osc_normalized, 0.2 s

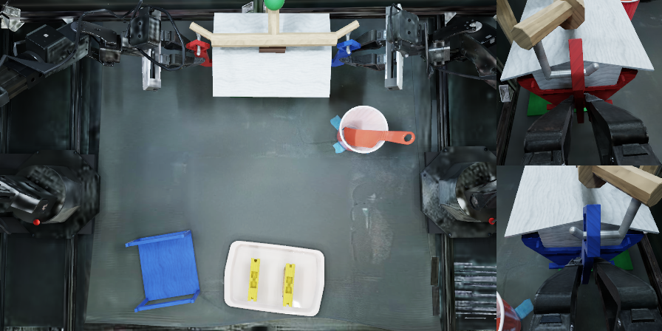R 272 -175 152, 4 89 -44, 100 -3 2, 8. L 275 115 153, 0 -90 -43, -100 1 -3, 8. Camera 5 0 900, 7 2 -100, -1 -100 -2

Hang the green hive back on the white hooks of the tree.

[0.000, -0.003, 0.001, 0.000, 0.000, 0.000, 1.00, -0.002, 0.001, 0.003, 0.000, 0.000, 0.000, 1.00]
